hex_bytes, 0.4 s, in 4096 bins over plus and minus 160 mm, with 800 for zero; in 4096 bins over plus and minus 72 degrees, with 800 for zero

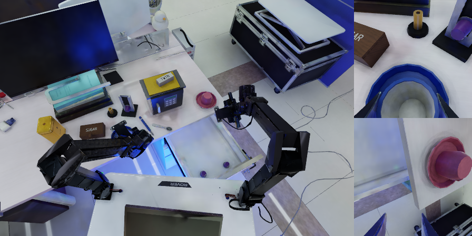R 265 781 487, -22 88 42, -25 -46 85, 37. L -244 822 377, -51 56 66, 80 3 59, 61. Camera 873, 2 87 50, 100 -2 0

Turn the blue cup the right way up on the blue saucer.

80080080080080080096078C8078477F68477FF7D8
